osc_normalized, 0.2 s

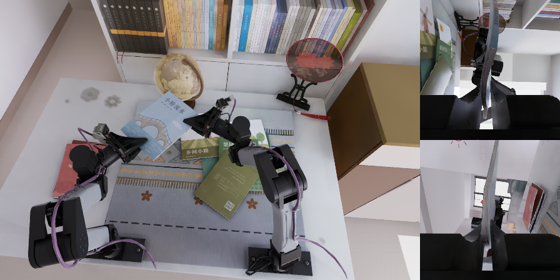R 401 63 221, 37 92 15, 11 11 -99, 7. L 311 200 219, 76 -65 1, 3 5 100, 10. Camera -100 -35 966, 50 2 -87, 7 -100 2

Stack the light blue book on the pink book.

[0.000, 0.000, -0.004, 0.000, 0.000, 0.000, 1.00, -0.001, 0.003, 0.002, 0.002, 0.010, -0.001, 1.00]
